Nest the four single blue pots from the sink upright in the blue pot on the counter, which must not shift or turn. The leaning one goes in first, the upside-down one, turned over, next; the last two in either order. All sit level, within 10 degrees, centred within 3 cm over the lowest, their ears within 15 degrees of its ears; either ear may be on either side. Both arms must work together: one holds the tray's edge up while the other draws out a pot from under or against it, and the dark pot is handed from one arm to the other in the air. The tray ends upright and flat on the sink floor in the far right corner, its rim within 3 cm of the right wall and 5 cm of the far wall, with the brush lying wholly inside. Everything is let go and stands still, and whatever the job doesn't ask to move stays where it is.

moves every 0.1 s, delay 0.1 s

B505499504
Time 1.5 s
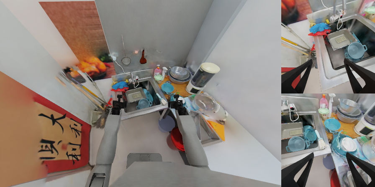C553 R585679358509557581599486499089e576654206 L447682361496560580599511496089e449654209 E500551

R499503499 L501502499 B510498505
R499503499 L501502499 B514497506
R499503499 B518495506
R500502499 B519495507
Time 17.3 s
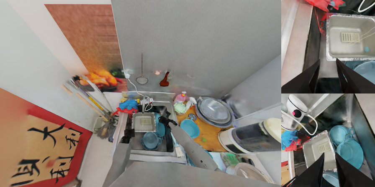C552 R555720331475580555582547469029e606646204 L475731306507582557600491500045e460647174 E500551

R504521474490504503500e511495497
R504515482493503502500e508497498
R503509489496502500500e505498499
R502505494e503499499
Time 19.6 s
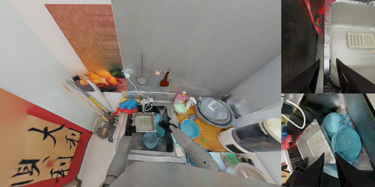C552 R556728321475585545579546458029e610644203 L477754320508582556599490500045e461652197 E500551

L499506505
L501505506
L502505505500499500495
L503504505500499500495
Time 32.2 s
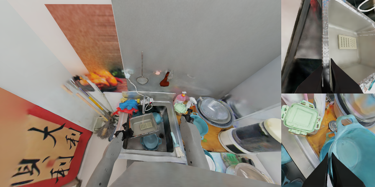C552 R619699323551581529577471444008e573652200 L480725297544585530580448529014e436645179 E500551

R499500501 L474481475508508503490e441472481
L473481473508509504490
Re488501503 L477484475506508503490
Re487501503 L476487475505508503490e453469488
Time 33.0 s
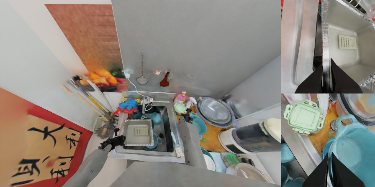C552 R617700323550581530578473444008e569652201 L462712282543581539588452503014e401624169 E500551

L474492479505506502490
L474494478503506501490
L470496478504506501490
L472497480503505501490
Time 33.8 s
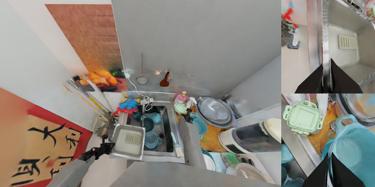C552 R618699323550581530578472444008e568653201 L440708269548577542588455484014e382602165 E500551

L466505479501505500490e481473504
L469504481501504500490
L466505480501504501490
L466504480501505500490
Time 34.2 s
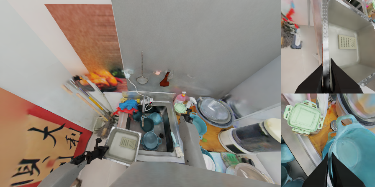C552 R618699323550581530578472444008e568653201 L428709263550577541587456478014e376593166 E500551

L471504480501505499490
L470506479500504500490
L470506482500503500490
L474505484500503500490
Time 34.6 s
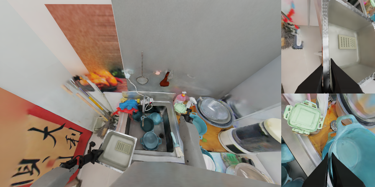C552 R618699323550581530578472444008e568653201 L418710257553575539584455471014e373588165 E500551

L479507487500502501490e530521467
L486509486500500499490e526519473
L490511484
L492507491
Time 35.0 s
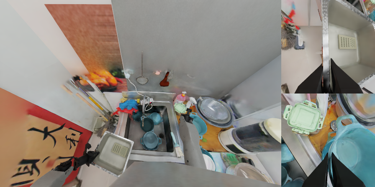C552 R618699323550581530578472444008e568653201 L411712253554575538584456468014e380593158 E500551

L494505498
L497505501e510511496
L497508499e512514495
L498507498
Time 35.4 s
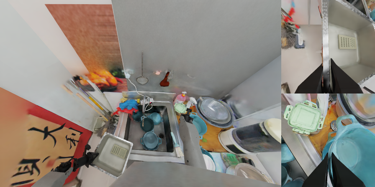C552 R618699323550581530578472444008e568653201 L409714253554575538584456467014e381595157 E500551

L500507496
L500507496
L497506499e509509497
L497503499e508508496
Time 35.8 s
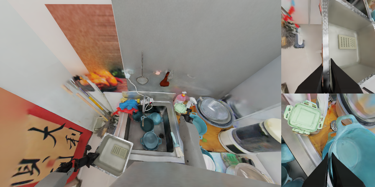C552 R618699323550581530578472444008e568653201 L409717252554575538584456467014e384598156 E500551

L499501498
L501501496
L499501496
L499501497
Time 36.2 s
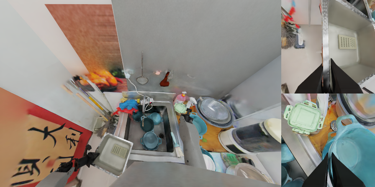C552 R618699323550581530578472444008e568653201 L409717253554575539584456468014e386600155 E500551

L499501497
L499500498
hold
hold
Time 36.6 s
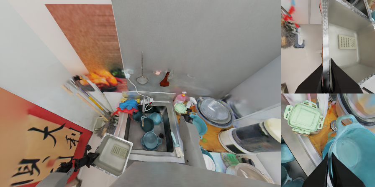C552 R618699323550581530578472444008e568653201 L409718252554575538584455468014e386600155 E500551

hold
hold
R501507500501501501492 L500500500501501500504
R501515499502502502492
R501521498502503502492 L499500500500500500514
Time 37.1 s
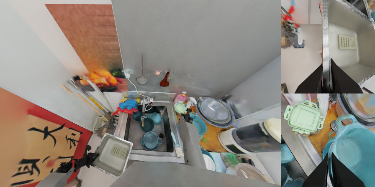C552 R618700324550581531578473444008e568653201 L409717252555575538583455468014e386600155 E500551

R500522497501503502492 L500501500500500500508e508506496
R500516498 L498502500e510507494
R499512500 L498505498500499502512
R500510501502501500492 L500505495498500501513
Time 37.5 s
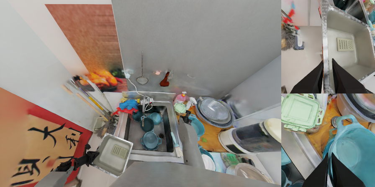C552 R618708322549582530577475441008e567653201 L409716254556573540583455467024e387601155 E500551

R500510501 L498503497499500501509
R500506500 L497501499e510507494
R500505499 L499501499500500500515e513509493
R501505500 L501501499500499500515
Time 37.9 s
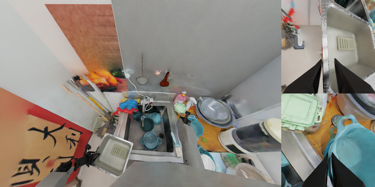C552 R618712322549582530576476440008e567653201 L409716253555574539583455467038e389602154 E500551

R500507500 L502501499500500500509
R500507500 L499500500500501500508
R501506501 L498499501500500500507e511508495
R501503501500500500509 L498499501e513509494
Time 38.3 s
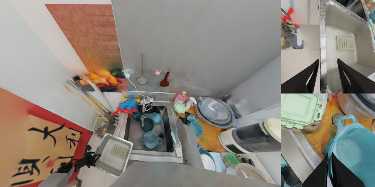C552 R618714322549582530576476440008e567653201 L410717252556574538583454467053e391603152 E500551

hold
R501499501500500500514 L504502497
R501499501500500500508
L498499500
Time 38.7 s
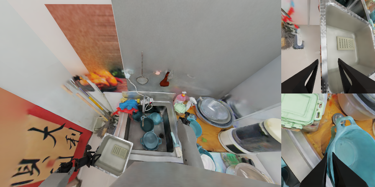C552 R618715322550581530576476440016e568653202 L410717253555574539583455467055e393605152 E500551

hold
hold
hold
hold
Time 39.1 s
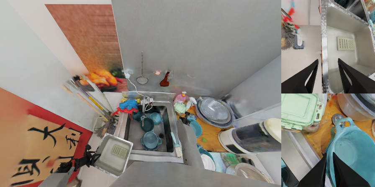C552 R619714323550581530576476440016e568653202 L409717253555573539583455468055e394605151 E500551

R499501500500500500508
R500501500500500500508
R500501499500500500506
hold
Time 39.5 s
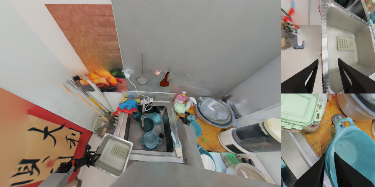C552 R619714323550581530576476440024e568653202 L409717253555573539583455468055e394605151 E500551

hold
hold
R500500500500500500505
R500500500500500500505
hold
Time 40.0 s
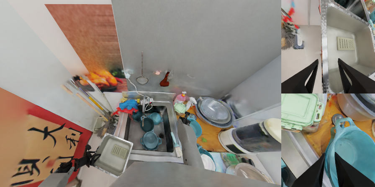C552 R619714323550581530576476440028e568653202 L409717253555573539583455468055e394605151 E500551

hold
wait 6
R496494498 L496495498
R493488496 L492489495
R488483493500499501500 L490484493500501501500
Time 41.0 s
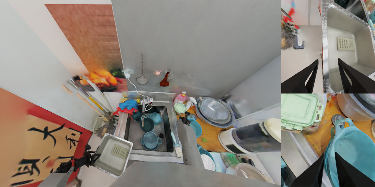C552 R619713323550581531576476440029e568653201 L408716253555573539583455468055e394605151 E500551

R484483492500498502500 L494483491500503501500e508495486
R480485489499495503500 L502480498502505502500e512500487
R478486489498493503500 L508481505504505504500
R477489488497490504500 L523482513505509504500
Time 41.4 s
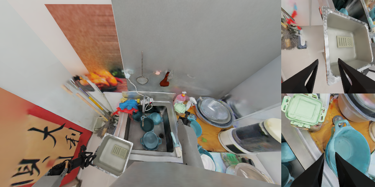C552 R613706320547582532579477443029e567652197 L405708252554575538583459463055e395603147 E500551

R477491490497488506500e530497479 L525482518506512506500e508507499
R487495492497491504500e533497485 L517487516505509504500e514514498
R494495492497490502500 L521488521506507503500
R493495492497489503500 L525490521506508504500
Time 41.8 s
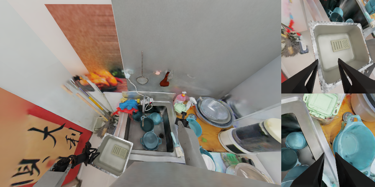C552 R603703317535587535588482455029e575651190 L413702257554576536580467450055e398604146 E500551

R488495493497488504500 L526488521506510505500e505511506
R486496492497486504500e560486493 L525486525507511505500e507515508
R486495492497485504500 L526487528508511506500
R490495493497488503500e553484500 L524490522507510504500
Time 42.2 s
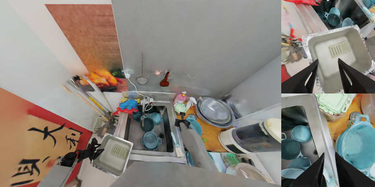C552 R597702315524590536594487470029e594647187 L422699264553577535574477437055e399608149 E500551

R487495493497487504500e555481504 L523492523507511505500
R484495493497485505500 L522492527508513507500e497513518
R490495496498489504500 L517493521506510505500e502513513
R490497497498491503500e540482513 L519493523508510504500
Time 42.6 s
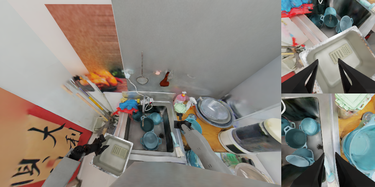C552 R590701311511593536599493488029e613641188 L431697272552579533564489424055e397612154 E500551

R483500498498490503500e540482518 L522499523508513505500
R477504500499489504500e537483521 L526502524508517507500
R486504507501492502500 L521497532510517507500
R488508512503497500491 L518497534511516508500
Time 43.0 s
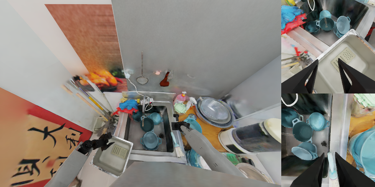C552 R582703309501594534600499501029e625635193 L441697279553579530549500413055e395616162 E500551

R484514512503499500491e506499521 L519498531510516508500
R478520509502500501490e503500522 L522500528509516507500
R482519511502500500500 L521499530509516507500
R492515520505503499493 L519500530510516508500
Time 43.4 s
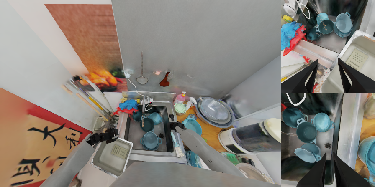C552 R573709312498593536600500504016e626635200 L449698289551581529528516405055e391619175 E500551

R485516517505502500500 L519500530510516507500
R476520510503501501495e488508515 L518504526509516507500
R475520508502501501500e488508516 L516507525509516507500
R482516512502501500500 L514510522509516506500
